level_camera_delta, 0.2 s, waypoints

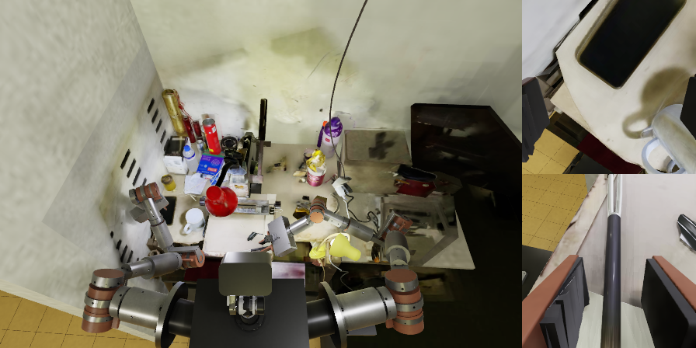R -16 1239 479, -73 66 -17, -22 0 98, 28. L -508 1231 642, -5 97 26, 78 -13 61, 72. Camera 1373, -2 82 57, 100 2 0

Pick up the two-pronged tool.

R500500500500499500499 L500500500500500500500
